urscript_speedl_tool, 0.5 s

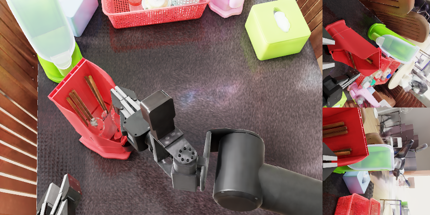R -85 647 304, -61 23 75, 79 8 61, 4. L -158 577 105, 3 49 87, 78 -56 29, 29. Camera 888, 0 92 40, 100 0 0

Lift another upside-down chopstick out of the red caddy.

speedl(in_tool([0.121, -0.004, -0.048, 0.00, -0.02, 0.00]), a=5) # right
rq_move(255) # right
speedl(in_tool([0.000, 0.000, 0.000, 0.00, 0.00, 0.00]), a=5) # left
rq_move(182) # left
